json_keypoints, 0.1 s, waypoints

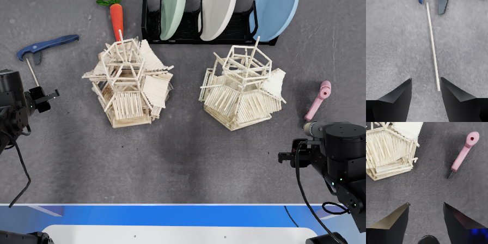R 237 -275 171, 65 1 -76, 1 -100 0, 39. L 379 392 81, 58 23 -78, 39 -92 2, 33. Camera -3 10 848, 39 -2 -92, 0 -100 2
{"right": {"points": [159.8, -276.2, 262.3, 237.0, -245.7, 170.8, 237.6, -304.8, 170.7]}, "left": {"points": [309.0, 364.3, 174.0, 389.2, 368.3, 81.1, 368.6, 416.6, 80.2]}}

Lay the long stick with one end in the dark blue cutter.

{"right": {"points": [159.8, -276.6, 262.2, 237.1, -245.7, 170.7, 237.7, -305.4, 170.6]}, "left": {"points": [232.6, 356.6, 206.3, 329.9, 349.4, 127.9, 308.7, 416.6, 127.2]}}
